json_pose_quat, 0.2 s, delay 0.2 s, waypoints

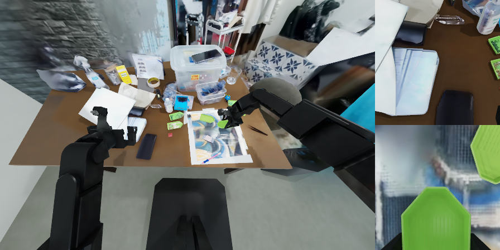R 555 -194 33, -6 32 -94, 99 11 -3, 50. L 420 281 202, 77 1 -64, 0 -100 -1, 99. Base. Camera 219 23 591, 50 0 -87, 2 -100 0
{"right": {"position": [0.555, -0.194, 0.033], "rotation": [0.132, -0.661, -0.732, -0.101], "gripper": 0.050}, "left": {"position": [0.420, 0.281, 0.202], "rotation": [0.003, -0.906, 0.000, -0.423], "gripper": 0.099}, "base": [0.000, 0.000, 0.000]}

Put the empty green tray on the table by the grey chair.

{"right": {"position": [0.556, -0.209, 0.044], "rotation": [0.136, -0.661, -0.731, -0.099], "gripper": 0.040}, "left": {"position": [0.421, 0.280, 0.202], "rotation": [0.003, -0.907, -0.003, -0.420]}, "base": [0.000, 0.000, 0.001]}
